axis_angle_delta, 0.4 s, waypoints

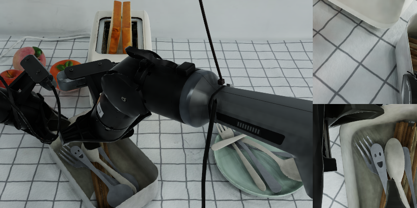R 387 118 90, 36 33 -87, 51 -85 -11, 31. L 452 199 56, 41 -53 -74, -79 -62 1, 2. Camera 12 30 520, 73 -2 -68, -1 -100 2

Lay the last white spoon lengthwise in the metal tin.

right position: 1.1 -9.1 1.0; rotation: 0.10 0.20 -0.98 32.9; gripper: 3.2
left position: 0.0 0.0 0.0; rotation: 0.58 -0.52 -0.63 0.1; gripper: 0.0
